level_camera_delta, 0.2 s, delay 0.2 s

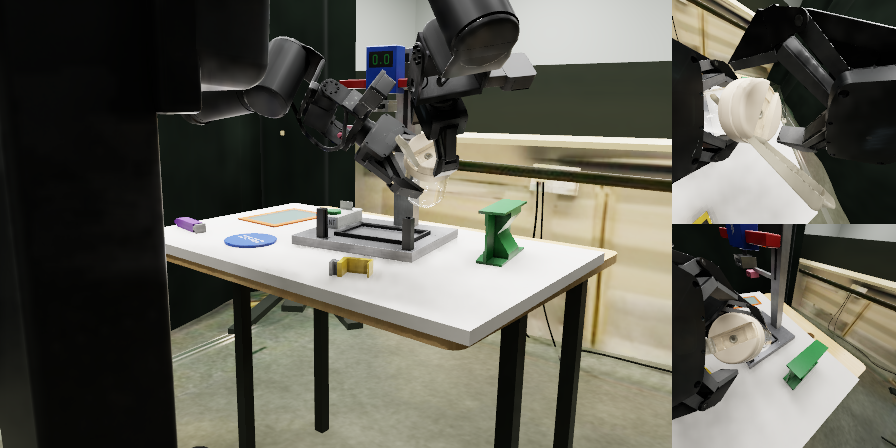R 148 82 936, -2 69 73, 25 71 -66, 100. L 153 127 973, 82 56 -10, -49 62 -61, 71. Camera 276, 0 21 98, 100 0 0

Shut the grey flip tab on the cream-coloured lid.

R493456438498498496430 L500502501500500500485
